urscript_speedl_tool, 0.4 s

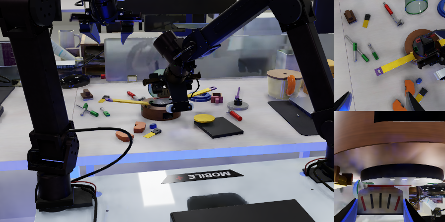R -2 369 1181, -25 67 70, -94 1 -34, 48. L -141 197 1051, 4 80 59, 100 0 -7, 58. Camera 437, 0 35 94, 100 -1 0

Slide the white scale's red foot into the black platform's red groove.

speedl(in_tool([-0.001, 0.026, 0.000, 0.00, 0.00, 0.00]), a=5) # right
rq_move(239) # right
speedl(in_tool([0.000, 0.000, 0.000, 0.00, 0.00, 0.00]), a=5) # left
rq_move(90) # left
